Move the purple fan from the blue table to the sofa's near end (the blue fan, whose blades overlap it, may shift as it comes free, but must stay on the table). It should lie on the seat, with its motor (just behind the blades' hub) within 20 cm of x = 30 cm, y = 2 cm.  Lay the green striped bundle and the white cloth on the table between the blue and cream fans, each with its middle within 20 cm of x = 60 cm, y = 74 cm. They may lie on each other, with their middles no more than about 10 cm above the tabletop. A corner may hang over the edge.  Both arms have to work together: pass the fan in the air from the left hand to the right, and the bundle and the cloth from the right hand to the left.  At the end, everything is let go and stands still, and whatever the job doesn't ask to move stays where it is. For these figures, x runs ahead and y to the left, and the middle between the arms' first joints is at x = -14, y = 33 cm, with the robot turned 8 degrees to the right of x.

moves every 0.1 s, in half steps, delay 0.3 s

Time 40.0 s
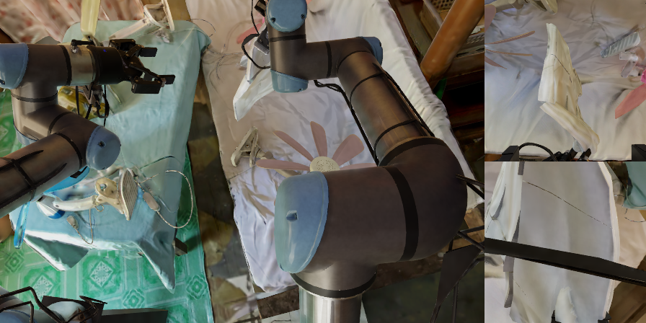C567 R512677426498575566426454549028 L448660378570557542448500585088

R479422445500536541490
R486448462499524528490
R491468475500514516490
R494482485500506509490
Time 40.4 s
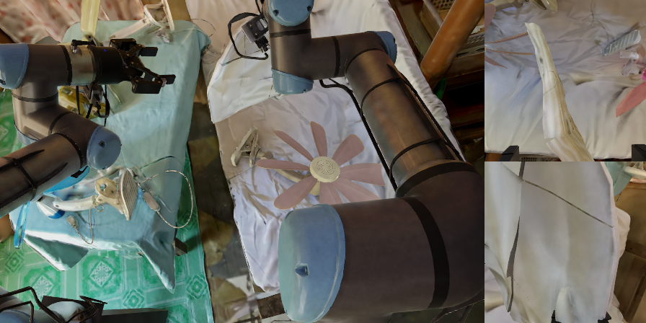C567 R509664416493574567452439563028 L449659378570557542448500586088

R496490493
R497494495
R498496496
hold
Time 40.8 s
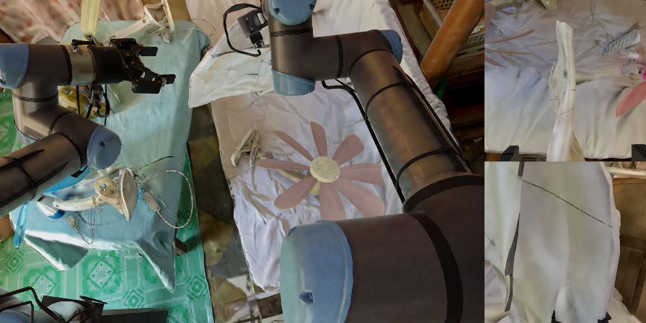C567 R508660414492574567460436566028 L449659378570557543448500586088

hold
hold
hold
hold
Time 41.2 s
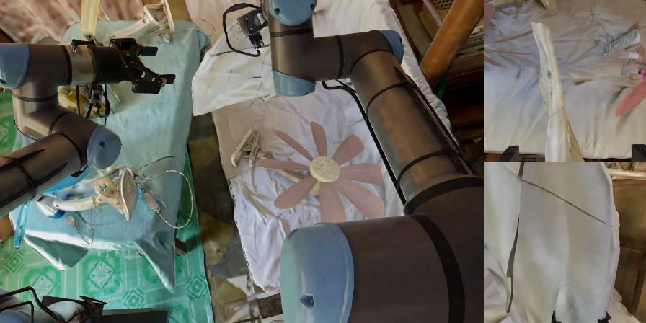C567 R507660413492574567460436566028 L449660378570557543448500586088

hold
hold
hold
R501500502499500498475
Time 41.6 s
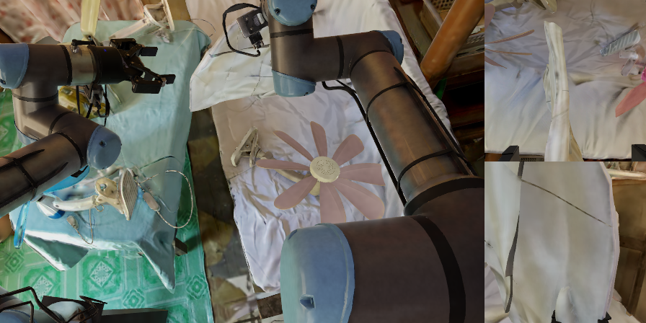C567 R507659413492573567460435565028 L449660378570557543448500586088

R501500502499500498480
R501500502499500498485
R500502500498500501493
hold
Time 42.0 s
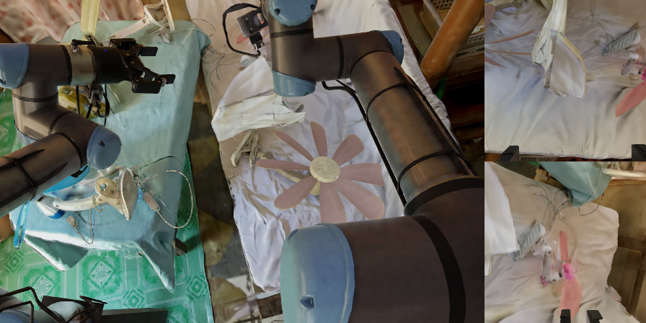C567 R508659413492573567460436565004 L449659378570557543448500586088

hold
hold
hold
hold
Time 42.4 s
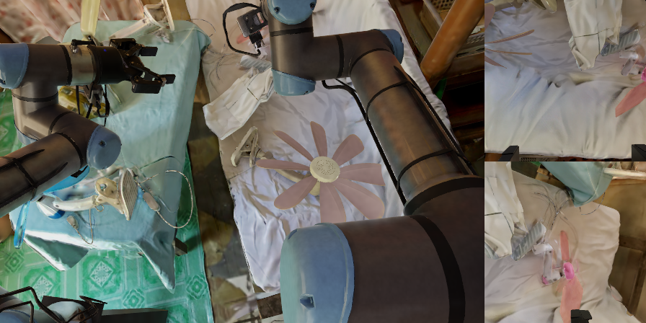C567 R507659413492574567460436566000 L449659378570557543448500586088

hold
hold
hold
R504520503503494496514
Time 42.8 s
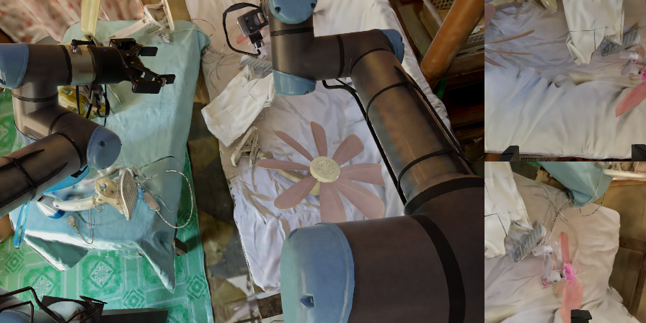C567 R507659413492574567460436566000 L449660378570557543448500586088

R505540504504486495505
R511584508510470492516
R516620509510458490516
R520658512514444488517
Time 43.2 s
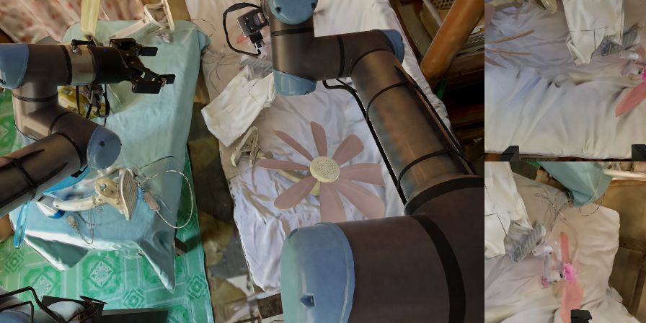C567 R508660413491574567459436565001 L449660378570557543448500586088

R525684512517434486524
R527702512518428483528
R529710511520424482527
R529716511520424482528
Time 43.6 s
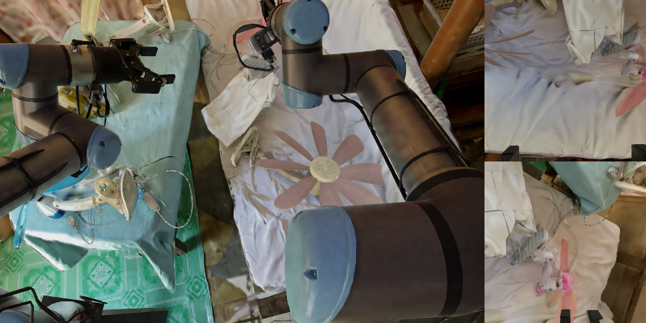C567 R510676415481571568446435553017 L449660378570557543448500586088

R529718511523422483526
R528714510521426484524
R528712510519432485523
R524700510515446490514
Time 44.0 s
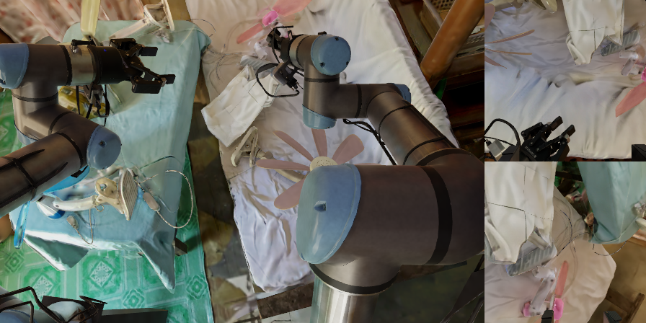C567 R514705417463567564426437524050 L449659378570557543448500586088

R519686510511458491513
R515674510509474495500
R512662509505484497500
R508636507504492498500
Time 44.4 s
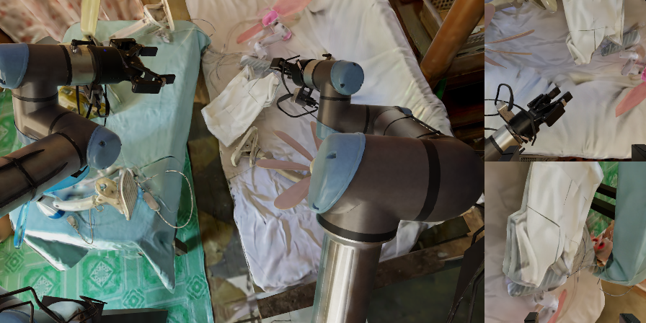C567 R516726418452566558420440503067 L449659378570557543448500586088

R507612505
R505576504
R504546503
R501526502
